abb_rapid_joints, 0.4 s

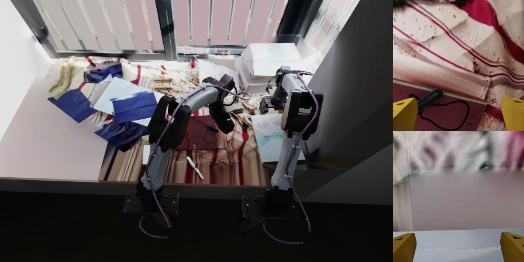R joints -8 131 104 -60 0 -14, 445 -291 31, 5 -1 -100, 12 -99 1, 69. L joints -35 119 97 -60 17 27, 327 -52 87, -5 -31 -95, -88 -43 19, 70. Camera -198 45 907, 51 2 -86, 4 -100 0
T_ROB_R: MoveAbsJ [-7.8,130.8,103.8,-60.2,-0.1,-14.5], vmax, fine, tool0;
T_ROB_R: g_MoveTo 69.3;
T_ROB_L: MoveAbsJ [-34.7,119.3,96.5,-59.5,16.6,27.1], vmax, fine, tool0;
T_ROB_L: g_MoveTo 70.2;

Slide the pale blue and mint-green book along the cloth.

T_ROB_R: MoveAbsJ [-10.7,121.1,85.4,-54.4,-0.1,-10.2], vmax, fine, tool0;
T_ROB_R: g_MoveTo 70.2;
T_ROB_L: MoveAbsJ [-37.4,129.5,102.2,-59.8,4.0,47.9], vmax, fine, tool0;
T_ROB_L: g_MoveTo 74.9;
